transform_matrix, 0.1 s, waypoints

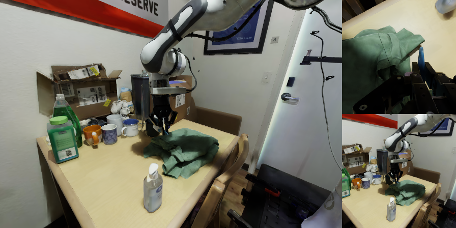R 537 27 162, -37 16 -91, 45 89 -3, 10. Camera 189 407 424, 61 -72 -33, -75 -66 5
matrix: -0.810 0.453 -0.372 0.537 0.424 0.891 0.163 0.027 0.405 -0.025 -0.914 0.162; gripper: 0.010

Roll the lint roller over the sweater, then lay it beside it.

matrix: -0.558 0.797 -0.230 0.546 0.766 0.602 0.227 0.112 0.320 -0.049 -0.946 0.158; gripper: 0.000
